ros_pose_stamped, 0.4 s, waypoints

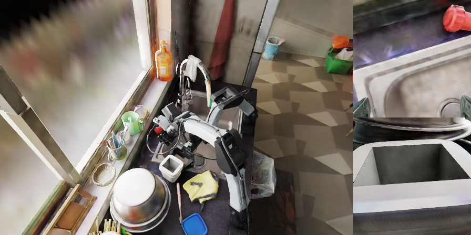R 334 138 59, 38 92 -14, 92 -38 -1, 89. L 417 32 128, 46 -18 -87, -28 -96 6, 74. Camera 184 642 982, 19 -65 -74, -96 -28 0
right_pose: {position: {x: 0.3342, y: 0.1384, z: 0.0591}, orientation: {x: -0.628, y: -0.416, z: -0.545, w: 0.368}}
right_gripper: {position: 0.0894}
left_pose: {position: {x: 0.4173, y: 0.0322, z: 0.1282}, orientation: {x: 0.959, y: -0.129, z: 0.246, w: 0.062}}
left_gripper: {position: 0.0742}

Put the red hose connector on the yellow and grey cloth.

right_pose: {position: {x: 0.3342, y: 0.1384, z: 0.0590}, orientation: {x: -0.628, y: -0.416, z: -0.545, w: 0.368}}
right_gripper: {position: 0.0489}
left_pose: {position: {x: 0.4469, y: -0.0379, z: 0.1098}, orientation: {x: 0.930, y: -0.186, z: 0.309, w: 0.075}}
left_gripper: {position: 0.0738}
